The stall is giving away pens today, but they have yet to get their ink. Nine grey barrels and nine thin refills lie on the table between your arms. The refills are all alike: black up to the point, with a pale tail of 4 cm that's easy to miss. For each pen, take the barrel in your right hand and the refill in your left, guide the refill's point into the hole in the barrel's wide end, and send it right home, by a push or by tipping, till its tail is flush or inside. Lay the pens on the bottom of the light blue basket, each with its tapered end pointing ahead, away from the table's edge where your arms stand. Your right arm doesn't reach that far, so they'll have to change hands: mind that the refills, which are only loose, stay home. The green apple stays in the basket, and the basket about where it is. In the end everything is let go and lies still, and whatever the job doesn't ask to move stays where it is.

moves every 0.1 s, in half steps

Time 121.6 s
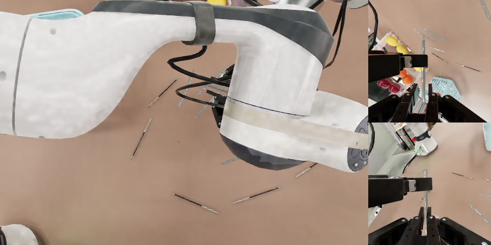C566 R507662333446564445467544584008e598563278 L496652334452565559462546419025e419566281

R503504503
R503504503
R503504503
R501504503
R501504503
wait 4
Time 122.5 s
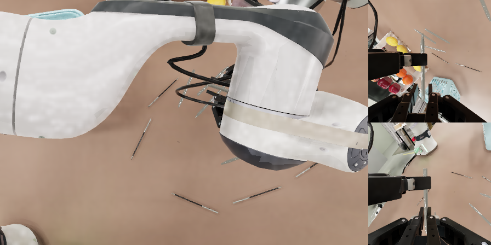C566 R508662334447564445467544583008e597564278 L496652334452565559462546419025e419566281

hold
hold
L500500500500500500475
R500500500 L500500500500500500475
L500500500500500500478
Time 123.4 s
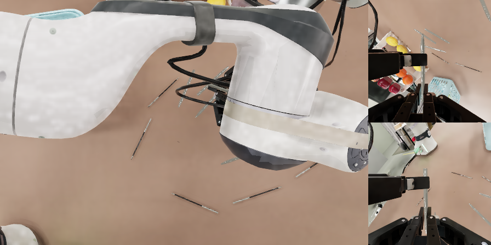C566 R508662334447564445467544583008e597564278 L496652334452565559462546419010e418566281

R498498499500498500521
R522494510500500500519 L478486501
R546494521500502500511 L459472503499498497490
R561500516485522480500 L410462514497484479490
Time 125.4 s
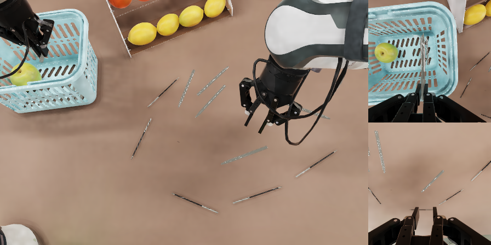C566 R517679320469589466582507444028e599555262 L394657364500600494600500501010e369543261

R488556464512574450500 L449534521492492499490
R483564470520568452500 L460558521494502499490
R489554482518552464500 L483548519496506500490
R481588489529558460500 L493582516497506501490
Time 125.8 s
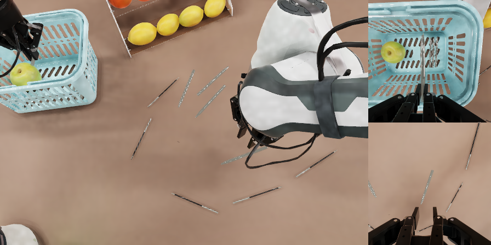C566 R513687316483597481560495420028e593556257 L386663366501600492600500506010e369543265

R470616489536562455500 L499612513497506501490
R475604491532548464500 L504596511497508501490
R476606494523532478500 L503614508497508501490
R484604506517520488500 L504626511497508501490
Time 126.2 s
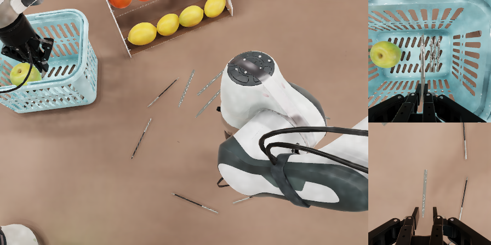C566 R509700312497600495542497409028e583562253 L386676366501600492600500506010e370544272

R499572517510514493500 L504642511497508501490
R502542516505510498500 L504656511497508501490
R499516508504506502500 L504640511497508501490
R497500503 L503618512497508501490
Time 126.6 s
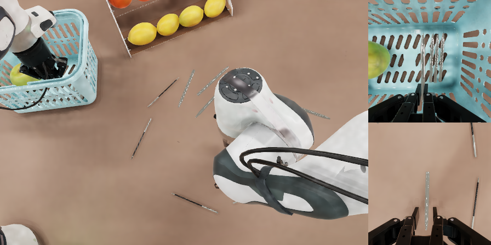C566 R509709315501600500538499408028e576568253 L386698366501600492600499506010e371549287

R498496499 L505588513497508501490
R499498497 L504566515499508502490
R501498494 L505540518499508502490
R503500493 L504524520499508502490
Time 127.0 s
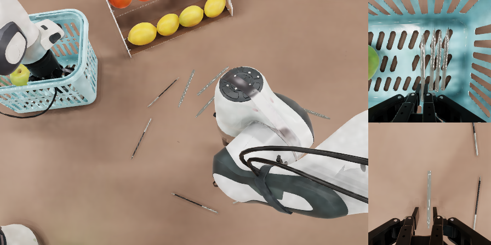C566 R508709315500600500537500407028e576568253 L385707365501600492600499507010e372553294

R503500493 L504512520499510502490
R506500492 L505508518499510502490
R505498494 L505508518499510502490
R504498495 L506508516499508502490
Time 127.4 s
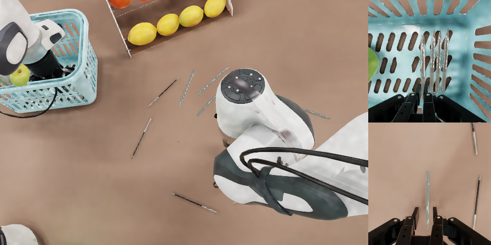C566 R509709315500600500537500407028e576568252 L385707366501600492600500505010e372553295

R503496497 L505508513497506501490
R501494498 L505508509
R501494498 L505506502
R501496498 L505502498
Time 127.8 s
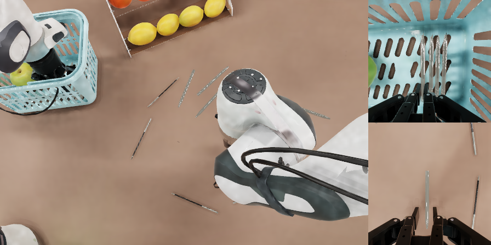C566 R509709314500600500536500407028e577568252 L386709368500600492600500503010e372555297

L504498495
L502494495
L502494495
L500494496
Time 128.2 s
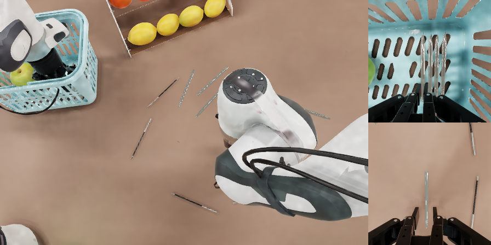C566 R509709314499600500536500407028e577567252 L386709368500600491600500503010e372555298

L500494496
L500494496
L499494497
L499494497
L499496497
L499496497
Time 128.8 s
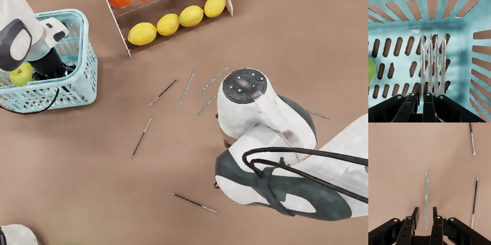C566 R509709314499600500536500407028e577567252 L386708368500600491600500503010e372555297

hold
L500500496
L500500496
L500502496
L500502496
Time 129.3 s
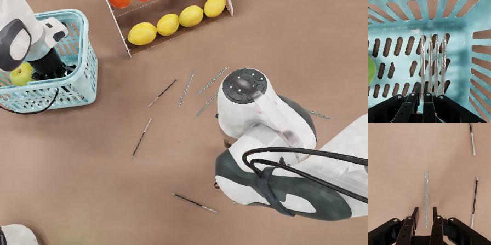C566 R509709314499600500536500407028e577567252 L386708367500600491600500503010e372555297

hold
hold
hold
hold
hold
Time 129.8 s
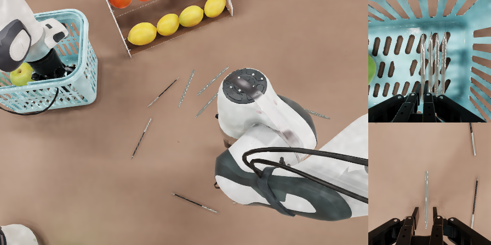C566 R509709314499600500537500407028e577567252 L386708367500600490600500503010e372554297

L501500503502500501514
L501500503502500501506
L501500503502500501506
hold
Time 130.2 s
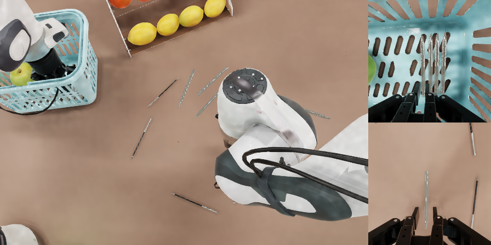C566 R509709314499600500537500407028e577567252 L386708367500600491600500503015e372554296

L501472503
L501444503
L500390500
L501346494
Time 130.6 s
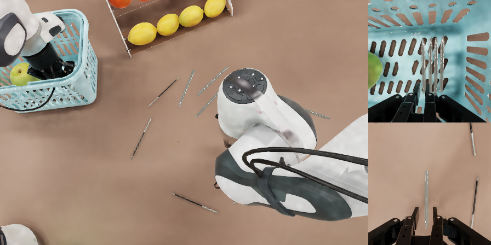C566 R509709314499600500537500407028e577567252 L386701368500600492600500503015e372552291

L500312491
L502294490
L521298492
L542308495499502497500
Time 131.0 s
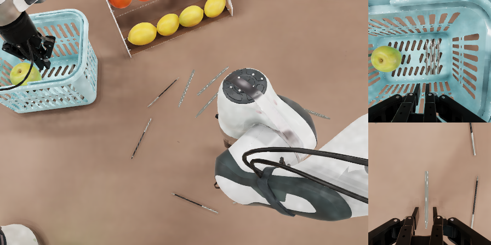C566 R509709314499600500537500407028e577567252 L386672368499600493600501502015e370545273

L599364499499504497512
L647418505501506498512
L683468508501508498510
L699498511499508497500
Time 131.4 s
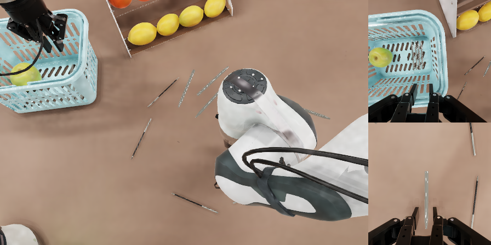C566 R509709314500600500537500407028e577567252 L406657367499600497600501499028e372543265

L696526512499516497500
L692546517499524497500
L667590510499544497500
L644626502501560498500
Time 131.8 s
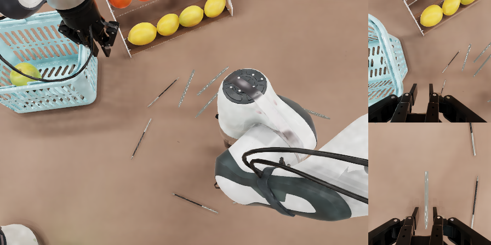C566 R509709314500600500537500407028e577567252 L433663364500600498599500484028e377545273

L613660494501574498500
L593678485501586498500
L572684482501584498500
L559682481501578498500
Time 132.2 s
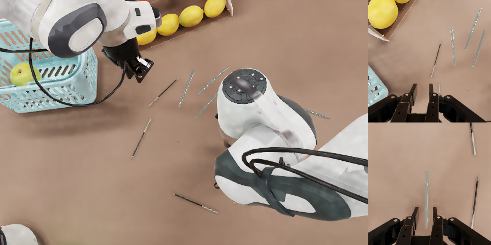C566 R509709314500600500537500407028e577567252 L446686360500600499586500449028e384551286

L543664489501558498500
L529648498501540498500
L518600508500524500500
L509560515500514500500
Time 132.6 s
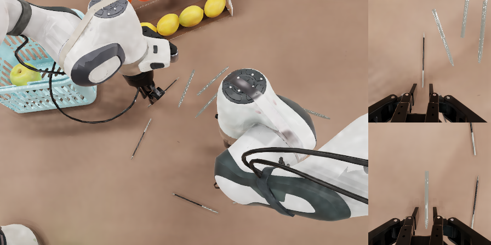C566 R509709314500600500537500407028e577567252 L450705356500600499575499434028e389558297

L507528523502510501500
L506510525503508499500
L506508525503508499500
L506510520502506501500
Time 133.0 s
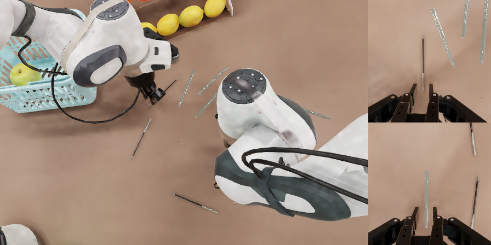C566 R509709314500600500537500407028e577567252 L450706357500600500574499433028e390559299

L503510517
L504512511
L503510503
L502506501
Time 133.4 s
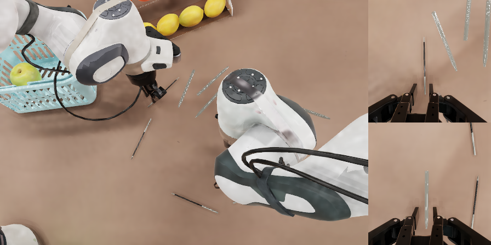C566 R509709314500600500537500407028e577567252 L451708359500600500573500431028e391560300

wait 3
L498496499
L497498497
L497498497
L497498497
L497498497
L497498497
L497498497
L497498497
L497498497
L497498497
L497498497
L497498497
R498508499500502500500 L498506495
R496514498500506500500 L496512494
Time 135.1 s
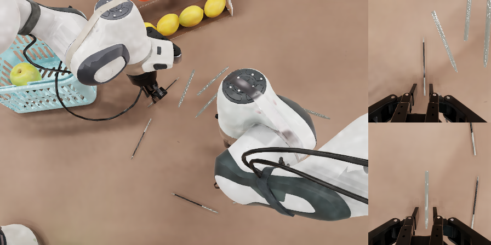C566 R509709314500600500537500407028e577568252 L451708359500600500573500431028e391561300

R495516498500506500500 L498514495
R495518498500506500500 L499516497
R492520499 L502520501
R491518496 L504520502
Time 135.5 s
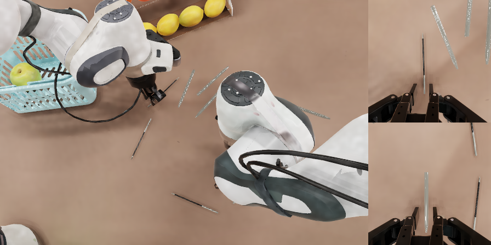C566 R510711315501600500536500407028e575569252 L450709358499600499572500431028e391561300

R491516496 L506522505
R489514495 L508522506
R489512495498506504500 L508520506
R487510494498506504500 L510520507
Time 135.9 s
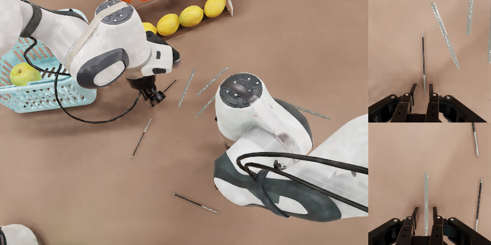C566 R510712315502600500536500407028e575570252 L449710357498600499572501430028e392561301

R487508494498506504500 L510520507502496496500
R487508494498504504500 L511518505502496496500
R487506494498504504500 L511518505502496496500
R490506493498504505500 L510516507
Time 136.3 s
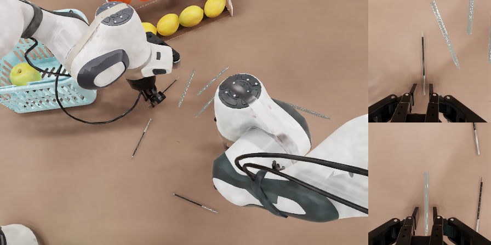C566 R509713314502600500536499407028e574570252 L449711357499600499572500431028e392562301

R491504496498504504500 L510514507
R494504499 L510514507
R495502502 L510512507
L508512506
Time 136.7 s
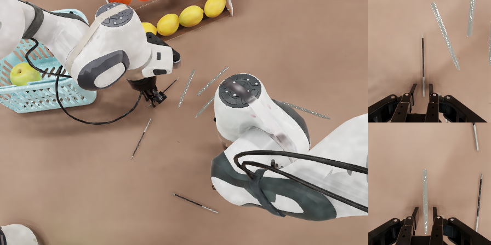C566 R508713314501600499534499406028e574570253 L450712358500600500573500431028e392562302

L506510505
L505504504
L505500504
L503500503
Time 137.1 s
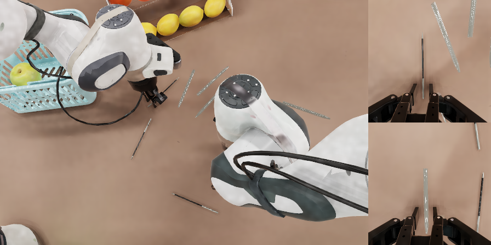C566 R508714314500600499534499406028e574570253 L450713358500600500573500432028e392563302

L503500503
hold
hold
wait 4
R503500499500500500471 L498502499499500502474
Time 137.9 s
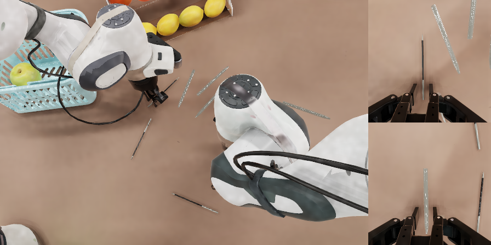C566 R508714314500600500534499406027e574571253 L451713358500600500573500432026e392563302

R503500499500500500471 L498502499499500502474
R503500499500500500475 L499502497499500502476
R503500497500500500484 L500502496497500501487
R503500497500500500492 L499502493
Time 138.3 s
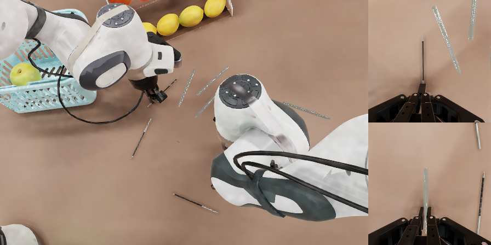C566 R508713314500600500534500406008e574570253 L451713359500600500573500432002e393563302

R503500497500500500492 L498500495
R505470498500496500492 L497470492499502502500
R507440499499494502492 L497442488
R519420506491460509492 L489394462504528506498
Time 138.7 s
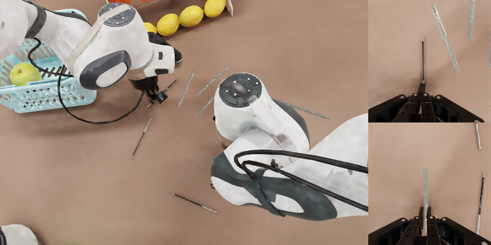C566 R507712315499600500536500407008e575569253 L451711358499600500572501431002e392561300

R534404511486426516492 L481350436511550509498
R552416515483398523492 L464324400515580516498
R559434516481394527492 L444318371518598523498
R550454505485414524492 L439364398517576521498
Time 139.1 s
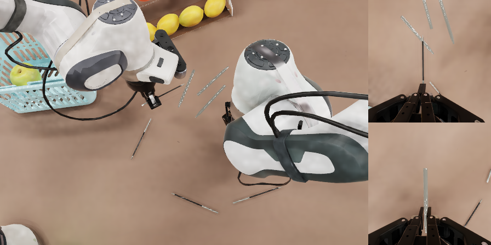C566 R512702319491599492571501430008e584563259 L452691347494600506544508410002e387551285

R544464500488414527492 L451366399520580529498
R528474491492434523492 L459410435516556523498
R529474494491420529492 L480394427518568532498
R534472498494412532492 L525384441526568545498
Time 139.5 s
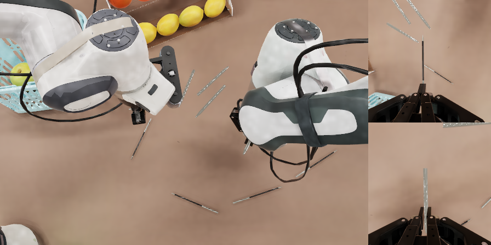C566 R517700321484597484591509461008e590561264 L450676335484597517512519403002e382545267

R530472501495424531492 L525406459521552536498
R538468508499416537492 L564394470528548541498
R541468507501410542492 L598400496533536543498
R532470501501424536492 L582426509526522534498
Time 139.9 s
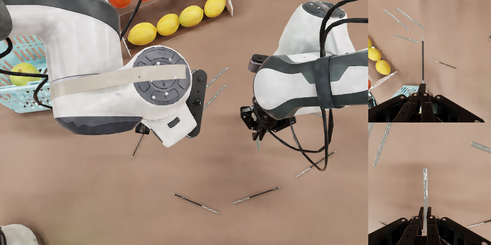C566 R522699324476594475597525500008e595560269 L459661330470588538482534408002e384545262

R537468506503418543492 L618434516526516534498
R538466508507408552492 L636444524527510538498
R540466509510400560492 L662438534532510545498
R533468510509422548492 L637466523520506533498
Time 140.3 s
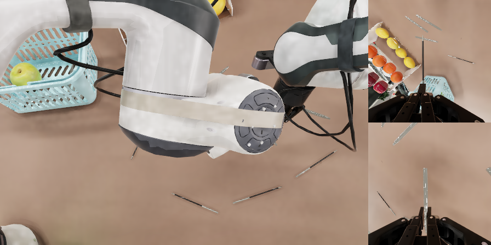C566 R528697325468588466581545539008e600559273 L476648333459572556467545417002e397551272

R533468515513420554492 L630506513511500525498
R529466518516414562492 L620534512505498518498
R530464520522406573492 L586530515501498512498
R536466527525402580492 L555522510499498508498
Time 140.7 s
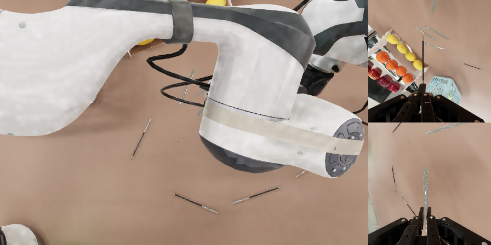C566 R533693327461582458548557566008e605559277 L491650334454565561462547421002e413562281

R538470533529404586492 L525508507498496505498
R537476534530408588492 L510492507
R504464530527424576492 L504486506
R470450528523442561492 L503486503
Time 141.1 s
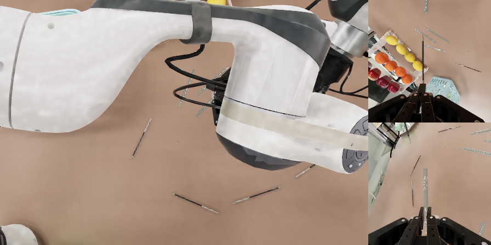C566 R539688331450569448485553584008e610562284 L494652334452564559464547420002e417566283

R459458519515462540492 L502490501
R462468511509478524492 L500496500
R477484507505488513492
R492494507501492507492
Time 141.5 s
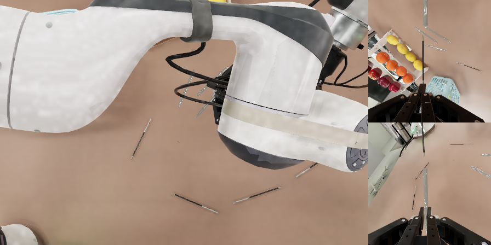C566 R535684332448566446471546584008e611563285 L495651334451564559463547420002e418566283

R499496508499494506492 L497502501
R499498508499496506492
R501498507
R500498504
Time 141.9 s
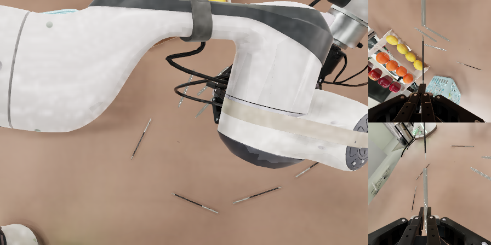C566 R535684333448565445468545583008e611563286 L495651335451564559462546420002e418566283

hold
hold
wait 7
R494496499
R485490500
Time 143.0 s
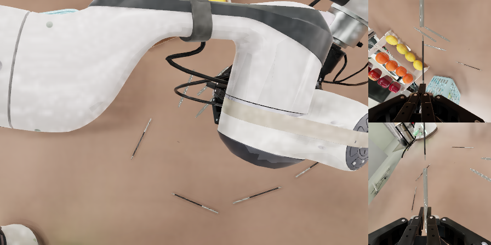C566 R534684333447564445467545583008e611564287 L494651335451564559462545419002e418566283

R487490501
R488492501
R491494500
R496496500
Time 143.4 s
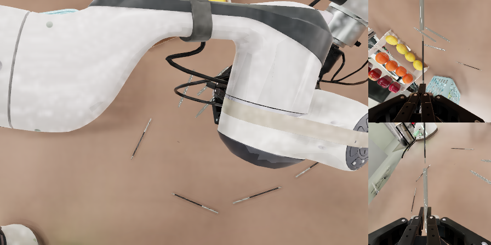C566 R533683333447564445467544583008e610564287 L494651334451564559462545419002e418566283

R496496500
R496496500
R496496498
R496498498
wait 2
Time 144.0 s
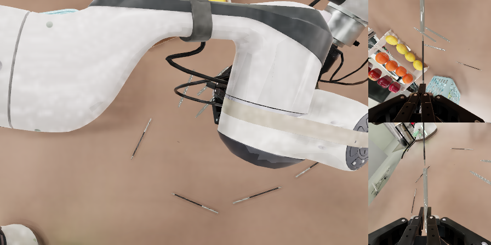C566 R532683333447564445467545583008e610564287 L494651334451564559462545419002e418566283

hold
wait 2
R496494500
R487488499
R487490499
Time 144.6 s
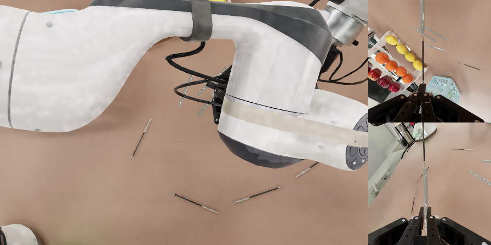C566 R532682333447564445468545583008e610564287 L494651335451564559462545419002e418566283

R490492498
R496494498
hold
hold
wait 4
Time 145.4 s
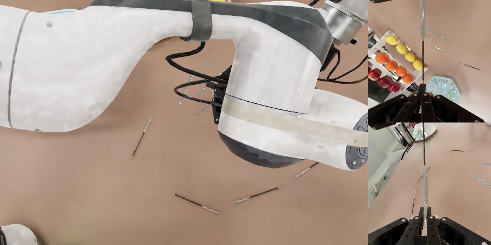C566 R530681333447565445468545583008e610564286 L494651335451564559462545419002e418566283

hold
hold
R501502498
R499502497
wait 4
R496498498
R495494498
R496494500
R497494501
R497496501
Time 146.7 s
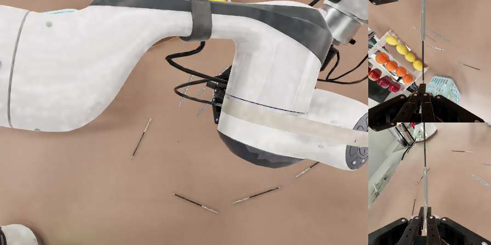C566 R530680333447564445468545583008e610563286 L495651335451564559462545419002e418566283

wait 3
R495496502
R489492504503498499492
R480486504
R473480505
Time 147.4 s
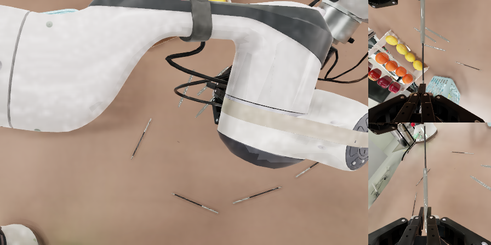C566 R528679333447565445467545583008e610563285 L495651334451564559462545419002e418566283

R467476505
R464474506
R464472506
R462472507
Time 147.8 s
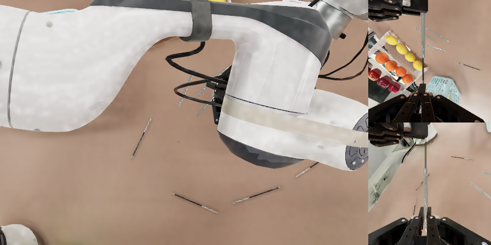C566 R523675333448565445467544584008e609563284 L494651334451564559462545419002e418566283

R464472506
R464474506
R468476507 L500500500500500500523
R469478506 L500500500500500500523
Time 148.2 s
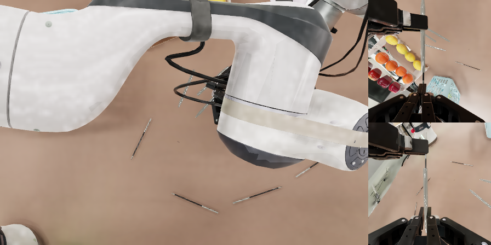C566 R518670333447565445467544584008e608562284 L494651334451564559462546419009e417566283

R466476507 L500502500500500500521
R463474505 L500502500500500500512
R460470506
R460470506
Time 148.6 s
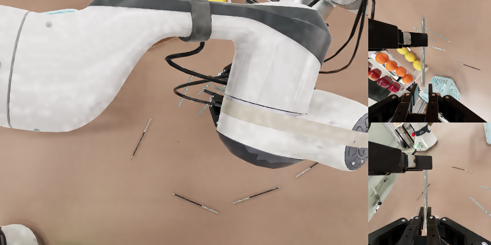C566 R512666333447565445467544584008e607562283 L494651334451564559462546419025e417566283

R464474508
R468478507
R479486508
R485494509
